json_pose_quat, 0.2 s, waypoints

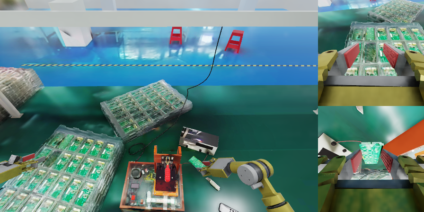R 450 -240 127, 41 38 -83, -66 75 1, 45. L 437 606 236, 76 -18 -63, -23 -97 0, 55. Base. Camera 59 -1 941, 74 0 -68, 1 -100 0
{"right": {"position": [0.450, -0.240, 0.127], "rotation": [0.273, -0.336, 0.895, 0.108], "gripper": 0.045}, "left": {"position": [0.437, 0.606, 0.236], "rotation": [0.051, 0.896, -0.104, 0.429], "gripper": 0.055}, "base": [0.000, 0.000, 0.000]}

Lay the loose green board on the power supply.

{"right": {"position": [0.608, -0.217, 0.146], "rotation": [0.293, -0.091, 0.951, 0.030], "gripper": 0.040}, "left": {"rotation": [0.046, 0.896, -0.098, 0.430], "gripper": 0.057}}
